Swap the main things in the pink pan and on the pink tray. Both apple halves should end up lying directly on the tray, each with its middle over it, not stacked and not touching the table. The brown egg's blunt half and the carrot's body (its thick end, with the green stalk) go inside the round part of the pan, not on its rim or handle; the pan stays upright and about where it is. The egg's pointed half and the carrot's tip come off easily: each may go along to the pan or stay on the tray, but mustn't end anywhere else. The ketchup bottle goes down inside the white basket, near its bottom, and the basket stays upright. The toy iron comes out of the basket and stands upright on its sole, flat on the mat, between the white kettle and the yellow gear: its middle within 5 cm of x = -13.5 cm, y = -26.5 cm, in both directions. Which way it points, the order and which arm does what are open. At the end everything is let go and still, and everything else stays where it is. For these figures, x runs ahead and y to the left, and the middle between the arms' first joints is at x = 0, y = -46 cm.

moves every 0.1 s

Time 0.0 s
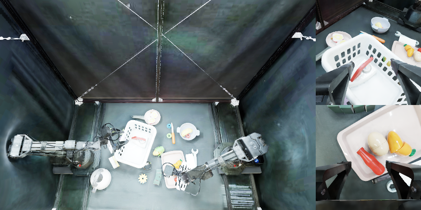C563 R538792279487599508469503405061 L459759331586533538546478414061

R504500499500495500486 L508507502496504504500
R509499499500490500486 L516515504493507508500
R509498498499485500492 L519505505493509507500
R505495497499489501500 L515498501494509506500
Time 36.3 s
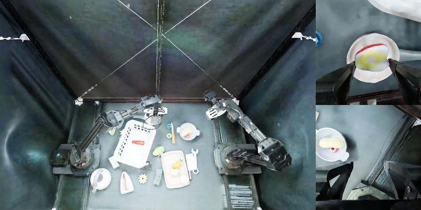C563 R590762366494599514413502451054 L502791375490598486401490503053

L556470457505500485490
L558483448505500483490
L555485443505499482490
L543485437503499488490
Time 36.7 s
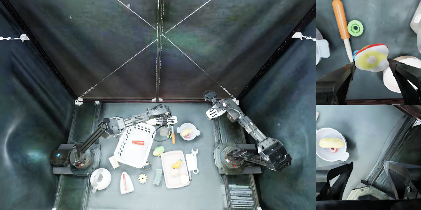C563 R590762366494599514413502451054 L520789356505599491400506502053

L532487432501499494490
L516489428499499503490
L508488426498499507490
L497498427496499512490
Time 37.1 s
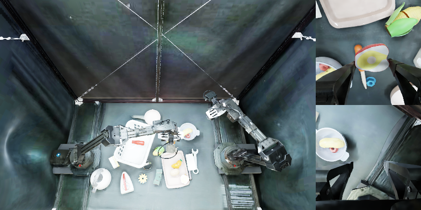C563 R590762366494599514413502451054 L526787330500599490400500501053

L491505429496499514490
L491522445497499509490
L494536460498499503490
L497538481
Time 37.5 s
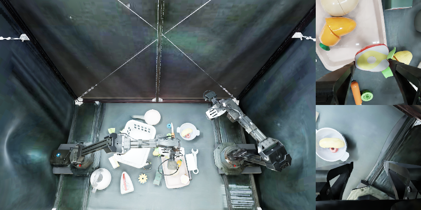C563 R590762366494599514413502451054 L523796311490599487401490502053

L499532495
L500524501
L499521502
L499512502
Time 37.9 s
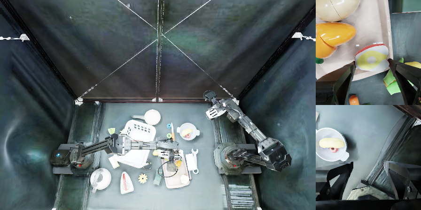C563 R590762366494599514413502451054 L523804310490599487400490501053

L499506502
L499501501
hold
hold
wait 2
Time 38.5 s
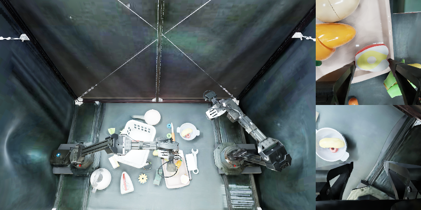C563 R590762366494599514413502451054 L523805310490599487400490501053

hold
L501499502
L501499502
L500499502
L501498502501499499514
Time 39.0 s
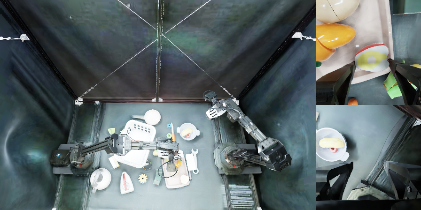C563 R590762366494599514413502451054 L523806310490599486400490501053

L501498502501499500508
L501498503500500500507
L501497501
L503497501
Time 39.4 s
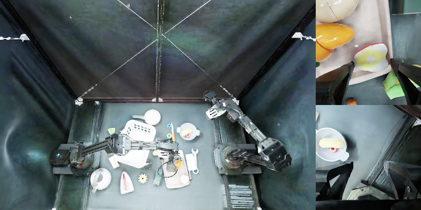C563 R590762366494599514413502451054 L522806310489598486401489500060

L503497502
L507482501501501499500
L513466499502502498500
L517468494506515494500
L519478489511528491500
